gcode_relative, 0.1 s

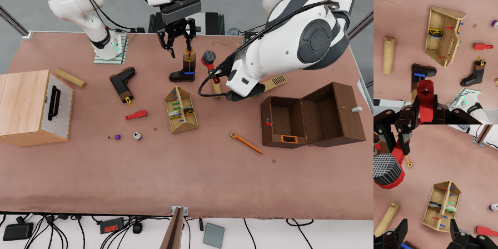R 369 3 427, 37 19 -91, 51 -86 3, 68. L 459 128 422, -41 -35 -84, 42 -89 17, 23. Camera 836 32 936, -32 -1 -95, -2 100 0

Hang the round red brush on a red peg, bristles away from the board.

T1 G91 G1 X0.1 Y-8.5 Z-0.1 A-0.2 B0.3 C0.0 S68.6
T2 G91 G1 X0.4 Y-0.4 Z6.8 A-0.7 B-0.8 C-0.6 S0.3
